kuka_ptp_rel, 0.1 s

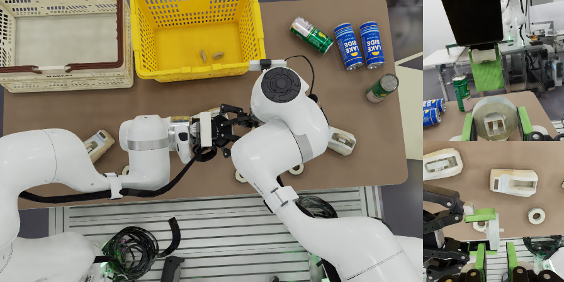R joints -9 -31 39 -125 19 100 24, 338 -133 273, 0 -1 -100, -1 -100 1, 24. L joints -138 -29 92 -137 -116 136 164, 339 -124 218, 0 -100 1, -100 0 -1, 43. Camera 112 1 1420, 17 0 -99, -6 -100 -1

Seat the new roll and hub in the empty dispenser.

R: PTP_REL {A1 0.09, A2 0.01, A3 0.12, A4 -0.83, A5 0.14, A6 0.87, A7 -0.10}
L: PTP_REL {A1 -0.13, A2 1.44, A3 -0.03, A4 -0.09, A5 -0.44, A6 -0.72, A7 -0.69}
L: GRIP(3.6)
